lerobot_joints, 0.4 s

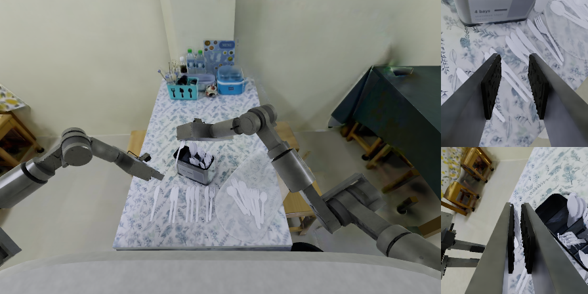R joints 149 -102 -122 -62 39 68 22, 593 135 307, 43 65 -62, 43 -76 -50, 5. L joints -115 -63 137 -110 -47 75 -17, 506 241 188, 18 -49 -85, -62 -73 29, 23. Torso joints 359. Base. Head 0 49. Camera 61 2 868, 66 0 -76, 0 -100 0
{"right_j1.pos": 149.2, "right_j2.pos": -102.0, "right_j3.pos": -122.1, "right_j4.pos": -62.0, "right_j5.pos": 39.4, "right_j6.pos": 67.8, "right_j7.pos": 22.2, "right_grip.pos": 6, "left_j1.pos": -114.8, "left_j2.pos": -62.9, "left_j3.pos": 137.1, "left_j4.pos": -110.5, "left_j5.pos": -46.6, "left_j6.pos": 75.0, "left_j7.pos": -16.9, "left_grip.pos": 25, "t1.pos": 359.3, "forward.pos": 0.0, "left.pos": 0.0, "turn_left.pos": 0.0, "pan.pos": 0.0, "tilt.pos": 48.7}

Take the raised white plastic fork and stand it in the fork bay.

{"right_j1.pos": 155.2, "right_j2.pos": -100.3, "right_j3.pos": -129.5, "right_j4.pos": -66.6, "right_j5.pos": 35.6, "right_j6.pos": 68.5, "right_j7.pos": 11.4, "right_grip.pos": 2, "left_j1.pos": -115.3, "left_j2.pos": -70.2, "left_j3.pos": 143.9, "left_j4.pos": -105.8, "left_j5.pos": -33.1, "left_j6.pos": 91.7, "left_j7.pos": -44.6, "left_grip.pos": 25, "t1.pos": 359.2, "forward.pos": 0.0, "left.pos": 0.0, "turn_left.pos": 0.1, "pan.pos": 0.0, "tilt.pos": 48.6}
